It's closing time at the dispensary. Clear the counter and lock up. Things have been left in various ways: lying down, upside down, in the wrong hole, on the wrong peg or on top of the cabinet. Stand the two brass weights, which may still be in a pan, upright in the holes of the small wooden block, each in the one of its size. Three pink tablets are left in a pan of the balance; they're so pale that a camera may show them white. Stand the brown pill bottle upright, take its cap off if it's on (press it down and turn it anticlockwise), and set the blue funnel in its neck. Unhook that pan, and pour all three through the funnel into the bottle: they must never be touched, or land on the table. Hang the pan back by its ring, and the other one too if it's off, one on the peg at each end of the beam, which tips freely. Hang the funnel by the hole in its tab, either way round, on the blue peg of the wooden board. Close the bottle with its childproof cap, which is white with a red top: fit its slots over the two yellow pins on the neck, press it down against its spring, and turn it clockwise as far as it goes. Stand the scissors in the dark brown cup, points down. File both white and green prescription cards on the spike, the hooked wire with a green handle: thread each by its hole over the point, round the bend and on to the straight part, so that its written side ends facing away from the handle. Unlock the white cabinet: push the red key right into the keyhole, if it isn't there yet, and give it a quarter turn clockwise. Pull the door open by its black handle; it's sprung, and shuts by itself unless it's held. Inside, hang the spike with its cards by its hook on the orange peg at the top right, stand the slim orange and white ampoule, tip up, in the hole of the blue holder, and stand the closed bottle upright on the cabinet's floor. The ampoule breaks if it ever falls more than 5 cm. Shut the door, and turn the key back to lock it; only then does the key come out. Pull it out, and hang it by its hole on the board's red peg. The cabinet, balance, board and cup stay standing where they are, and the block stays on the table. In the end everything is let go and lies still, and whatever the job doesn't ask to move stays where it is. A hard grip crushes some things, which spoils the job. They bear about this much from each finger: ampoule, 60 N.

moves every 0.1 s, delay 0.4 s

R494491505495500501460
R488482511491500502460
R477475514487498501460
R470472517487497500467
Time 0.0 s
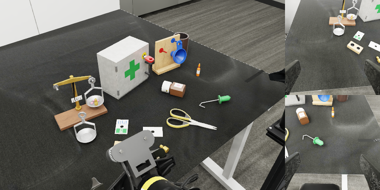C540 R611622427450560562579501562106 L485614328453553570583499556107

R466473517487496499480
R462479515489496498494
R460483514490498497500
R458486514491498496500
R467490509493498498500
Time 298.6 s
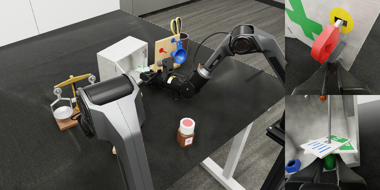C540 R495656472425517564566523572020 L486654409538557573589500454011

R492502507502499498490 L499500502
R491502508503500498490 L499501502
R492502508503500497490 L499501502
R494501507503500498490 L499500502
R496502506503500497490 L499500502
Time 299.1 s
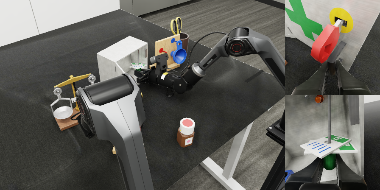C540 R490656477425517564566522572020 L486654409538557573589500454011

R497504506503500497490 L499500502
R499506505504499496490 L499501502
R500507504504499496490 L499501502
R500506501503499498490 L499501502
R499504499501500499490 L499501502
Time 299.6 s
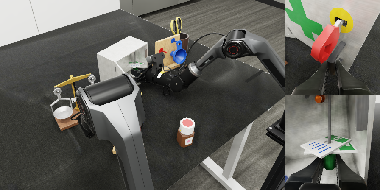C540 R487656480425517564566519573020 L486654409538557573589500454011

L499500502
L499500502
L499501502
L499501502
L499501502
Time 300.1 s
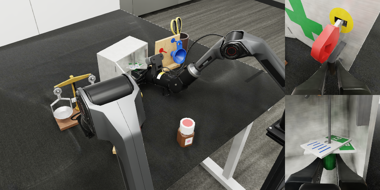C540 R487659481425518563566515574020 L486654409538557573589500454011

L499500502
L499500502
L499501502
L499501502
L499500502
L499500502
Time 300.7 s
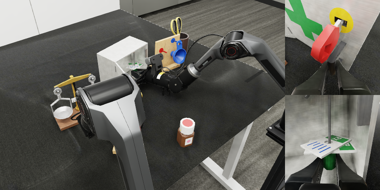C540 R487659481425518564566514574020 L486654409538557573589500454011

R500499500500500501516 L499501502
R500499500500500501516 L499501502
R500499500500500500511 L499501502
L499500502
L499501502
L499501502
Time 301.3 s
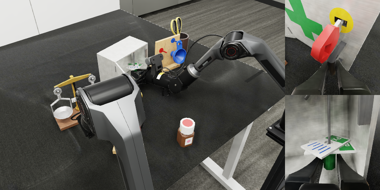C540 R487658481425517564566514574033 L486654409538557573589500454011

L499501502
L499501502
L499500502
L499500502
L499501502
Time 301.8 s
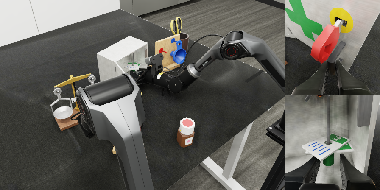C540 R487658481425517564566514574034 L486654409538557573589500454011

L499501502
L499500502
L499501502
L499500502
L499501502
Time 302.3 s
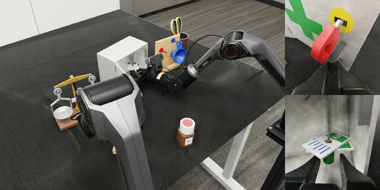C540 R487659481425517564566514574034 L486654409538557573589500454011

L499501502
L499501502
L499500502
L499501502
L499501502
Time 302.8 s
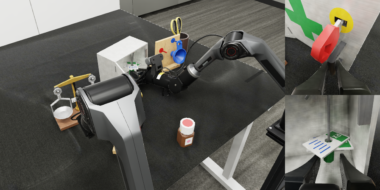C540 R487659481425517564566514574034 L486654409538557573589500454011

L499501502
L499501502
L499500502
L499500502
L499501502
R508495489500499501500 L499501502
R516489478 L499500502
R527489474499500502500 L499501502
R534492476499502502500 L499501501
R541495483499504501500 L499500502
R544497488499505499500 L499501502
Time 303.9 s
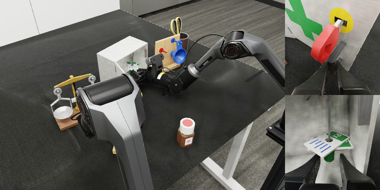C540 R489658478425518563566514574034 L486654409538557573589500454011

R541497492499505498500 L499501502
R541497499498506497500 L499500502
R543498504498507495500 L499500502
R545499507498508494500 L499501502
R548500511498509493500 L499501502
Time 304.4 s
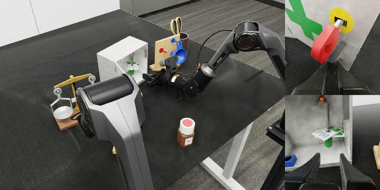C540 R504654470427520565568514572034 L486654409538557573589500454011

R549502512498510493500 L499500502
R546504512497509493500 L499501502
R546506511496509493500 L499501502
R548506511495510492500 L499500502
R548507511495510492500 L499501502
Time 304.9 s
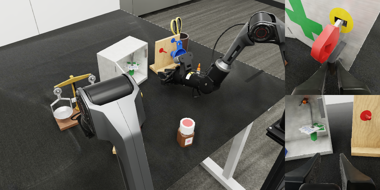C540 R520652471435526571575511565034 L486654409538557573589500454011

R549509510495510492500 L499501502
R550510509495510492500 L499500502
R549510508494510492500 L498500502
R547511508494510492500 L499501502
R543511508494509493500 L499500502
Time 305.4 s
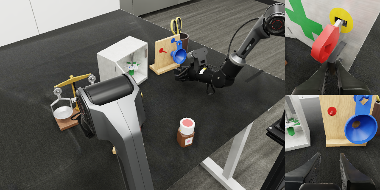C540 R537652475447535577584507555034 L486654409538557573589500454011

R537511507495507494500 L499501502
R532510505496506495500 L499501502
R524509503497504496500 L499500502
R518510506497504497500 L499500502
R513510508498503497500 L499501502
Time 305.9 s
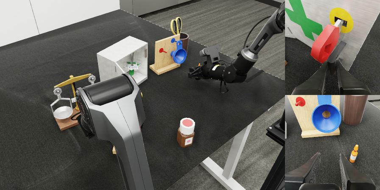C540 R554654478460544580590503544034 L486654409538557573589500454011

R511510508498503498500 L499500502
R509510507498502498500 L498501502
R507511507498502498500 L499501502
R506511507498501498500 L499501502
R505511508498501498500 L499501502
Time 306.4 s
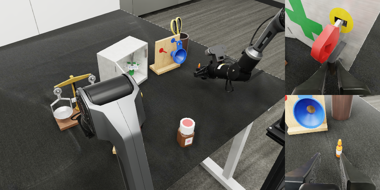C540 R560656481465547581592502539034 L486654409538557573589500454011

R504509506 L499501502
R502507504 L499500502
R501506502 L499501502
R501506501 L499501502
R501506501 L499501502
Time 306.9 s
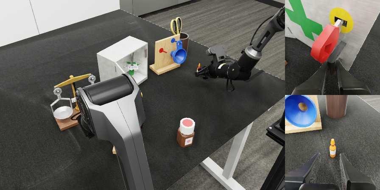C540 R562658483467549581593500537034 L486654409538557573589500454011

R502506501 L499501502
R501505501 L499501502
R501503500 L499500502
L499501501
L499501502
L499501502
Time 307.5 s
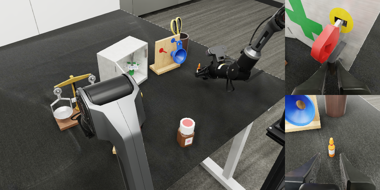C540 R563659484468550581593500537034 L486654409538557573589500454011

R498503506 L499501502
R495506512500501501500 L499501501
R493508516 L499500502
R493507515 L499500502
R495506513 L499501502
R497504508 L499501502
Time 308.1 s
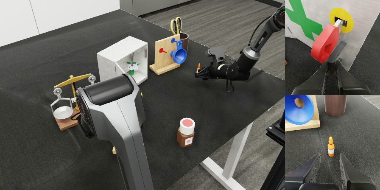C540 R562661485468550580593500537034 L486654409538557573589500454011

R497503506 L499501502
R497503506 L499501502
R497503507 L499500502
R497504508 L499500502
R497504507 L499501502
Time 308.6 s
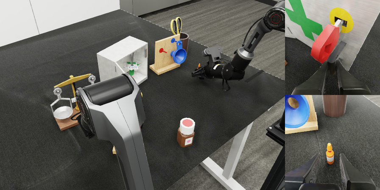C540 R560663490468550581593501536034 L486654409538557573589500454011

R497503505 L499501502
R498501502 L498501501
R499500501500500499500 L499501502
L499500502
L499501501
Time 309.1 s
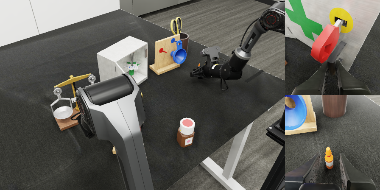C540 R559665493468550581593501536034 L486654409538557573589500454011

L499501502
L499501502
L498501502
L499501502
L499501502
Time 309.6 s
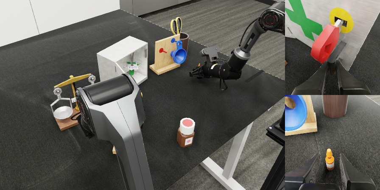C540 R559665493468550581593501537034 L486654409538557573589500454011

L498501502
L499501502
R500500500500500500474 L499500502
R500500500500500500474 L499501502
R500500500500500500487 L499501502
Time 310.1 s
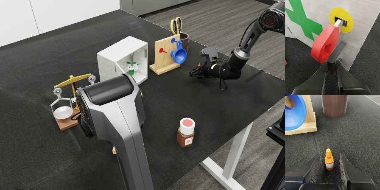C540 R559665493468550581593500536034 L486654409538557573589500454011

L499501502
L499501501
L498500502
R500500500500500500504 L498500502
L499501502
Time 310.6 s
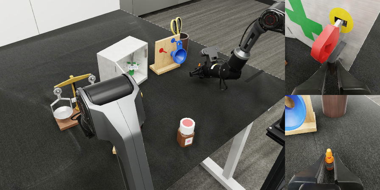C540 R559665493468550581593500536013 L486654409538557573589500454011

L498501502
L498500501
L499501502
L499501502
L499501502
L498501502
R497490495500498500500 L498501502
R494479491499497500500 L498501502
R484478481499491500500 L499500502
R475483473500486499500 L498500502
R471490469501484499500 L498501502
R467495469501483499500 L499501502
R463497471501483500500 L499500502
R462498474500483501500 L498500502
R461497473500483501500 L498501502
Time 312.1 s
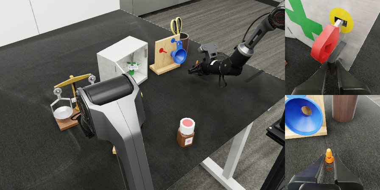C540 R553659487460550577589501546013 L486654409538557573589500454011

R460497472501482501500 L499501502
R462498473501483501500 L498500502
R462498473501483501500 L498500502
R461497473501483501500 L499501502
R462497473501483500500 L499501502
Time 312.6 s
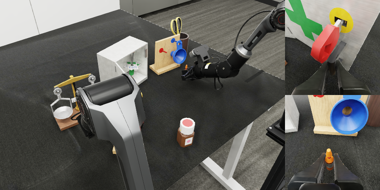C540 R540658478446550567578500563013 L486654409538557573589500454011

R461498474501484500500 L498501502
R460498474500484500500 L498500502
R458498474500484501500 L499500502
R470499480500488501500 L498501502
R470498480500488500500 L499501502
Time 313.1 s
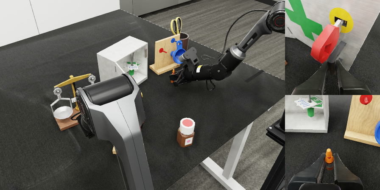C540 R524657467430548553560499580013 L486654409538557573589500454011

R467498479500487500500 L498500502
R461497476500485500500 L498501501
R472498480500488500500 L499500502
R472499482500489500500 L499501502
R471498484500490500500 L498501501
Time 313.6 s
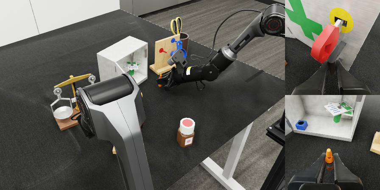C540 R510656460422548540546500589013 L486654409538557573589500454011

R469498485500490501500 L498501501
R473498486500491501500 L499501502
R481499489500493500500 L499501502
R485499492500495500500 L498501502
R486498494500496500500 L498501502
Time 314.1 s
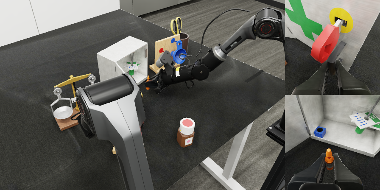C540 R498655454417548529532500595013 L486654409538557573589500454011

R487498495500497501500 L499500501
R488498495 L499501501
R489498496 L498501502
R489498496500497500500 L498501502
R489498496 L499501502
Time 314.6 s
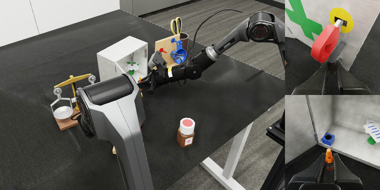C540 R492655453415547524527499596013 L486654409538557573589500454011

R491498496 L499501502
R494499496 L498500502
R497499496 L498501501
R497499495 L499500502
R498499495 L499501502
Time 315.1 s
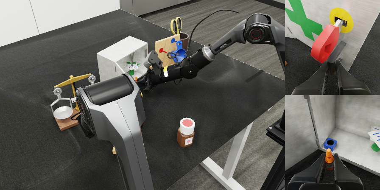C540 R488655453415547522525499597013 L486654409538556573589500454011

R498499495 L498501502
R498499496 L498501502
R499499498 L499500502
L499501501
L498501502
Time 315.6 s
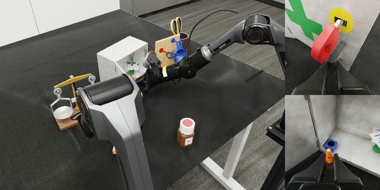C540 R487655452415547522525499597013 L486654409538556573589500454011

L498500502
R492500503 L498500502
R484499505 L499501502
R478498507 L499500502
R478498507 L499501501
R485500504 L498501502
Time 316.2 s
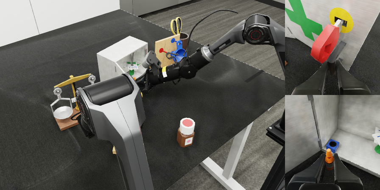C540 R486655452414547521524500597013 L486654409538556573589500454011

R487500504 L498500502
R488500504500500500500 L498501501
R488499504 L498501501
R490499503 L498501502
R494500502 L499500502
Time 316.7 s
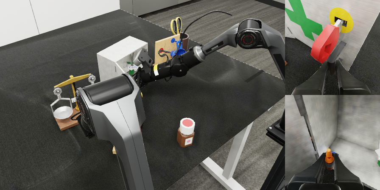C540 R478654454414547521524500597013 L486654409538556573589500454011

R494501502 L499501502
R494502502 L498501502
R495501502 L498501501
R496503502 L498500502
R497505502 L499500502
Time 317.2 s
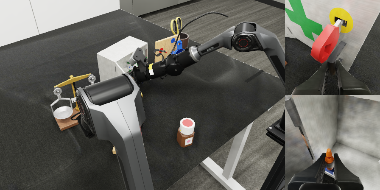C540 R474654455414546521524500597013 L486654409538556573589500454011

R498505501 L498501502
R500503501 L498501502
L498500502
L499501502
L499501501
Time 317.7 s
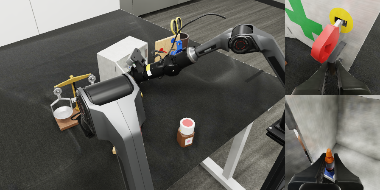C540 R472655456414547521524500597013 L486654409538556573589500454011

L498500501
L498500502
L498501502
R500502501 L498501502
R500504501 L499500502
R500506501 L498500501
R500507501 L498501502
R500508501 L498501502
R500509501 L498500502
R500508502 L498501501
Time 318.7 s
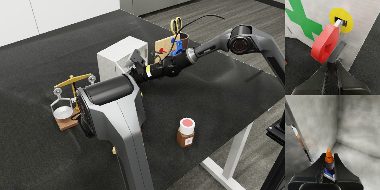C540 R472656456414547521524499597013 L486654409538556573589500454011

R501507501 L498501502
R501507501 L499501501
R501505501 L498501501
R501503501 L498501502
R501503501 L499500502
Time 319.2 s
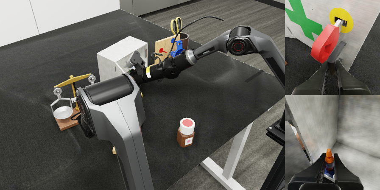C540 R472658456414546521523499597013 L486654409538556573589500454011

R501503501 L498500502
R501503501 L498501501
R501502501 L498501502
L498500502
L498500502
L499501501
R501500501500500500514 L499501502
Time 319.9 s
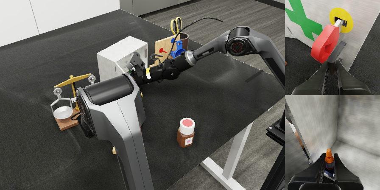C540 R472659456414547521523499597013 L486654409538556573589500454011

R501500500500500500511 L498501502
R500500500500500500505 L498501501
L498501502
L498500502
L498500502
L498501501
